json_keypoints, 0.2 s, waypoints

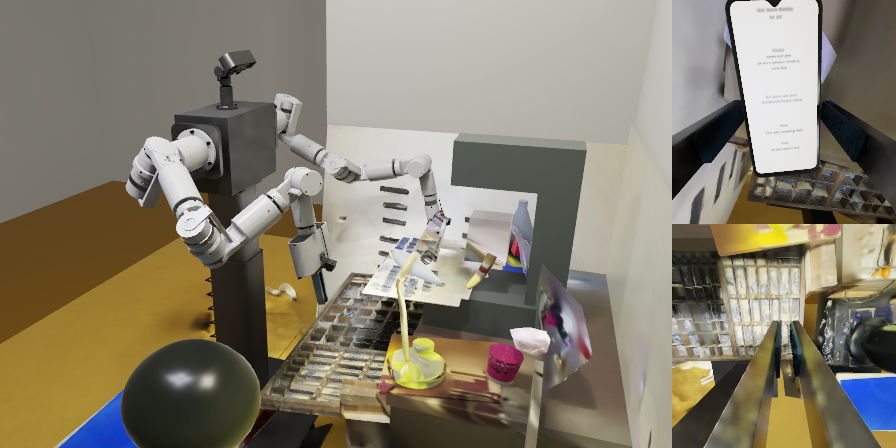R 444 -348 42, 21 -1 -98, -1 -100 0, 8. L 623 358 -62, 23 3 -97, 22 -98 3, 76. Camera 939 -1617 742, -32 88 -34, 94 34 0
{"right": {"points": [419.2, -347.5, 159.4, 444.3, -334.4, 42.0, 444.1, -362.1, 42.1]}, "left": {"points": [595.4, 354.4, 55.1, 633.7, 310.9, -60.4, 612.8, 404.3, -62.8]}}

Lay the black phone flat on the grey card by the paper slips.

{"right": {"points": [419.3, -345.4, 160.7, 444.5, -332.6, 43.3, 444.3, -358.7, 43.4]}, "left": {"points": [594.4, 352.4, 28.7, 625.2, 329.0, -88.2, 615.4, 383.5, -88.5]}}
